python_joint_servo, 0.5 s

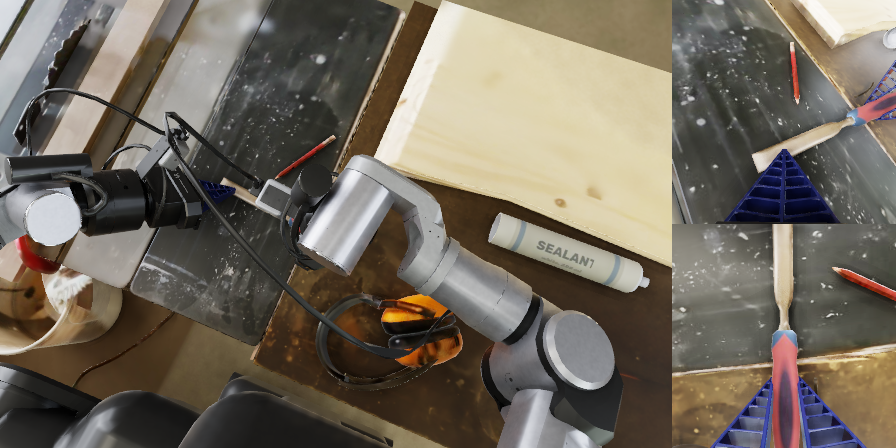R joints -77 -21 60 -92 -68 87 -93, 334 77 19, 2 25 -97, 100 -9 0, 25. L joints 12 76 -12 -117 108 22 122, 345 236 15, 55 -61 -57, -51 -79 34, 0. Camera 197 -9 891, 18 8 -98, 38 -92 0
right.servo_j([-1.336, -0.368, 1.050, -1.599, -1.183, 1.514, -1.626])
right.gripper.move(0.025)
left.servo_j([0.216, 1.330, -0.217, -2.048, 1.884, 0.386, 2.122])
left.gripper.move(0.000)

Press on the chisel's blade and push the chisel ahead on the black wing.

right.servo_j([-1.356, -0.324, 1.053, -1.544, -1.178, 1.507, -1.630])
right.gripper.move(0.000)
left.servo_j([0.242, 1.298, -0.163, -2.001, 1.944, 0.447, 2.203])
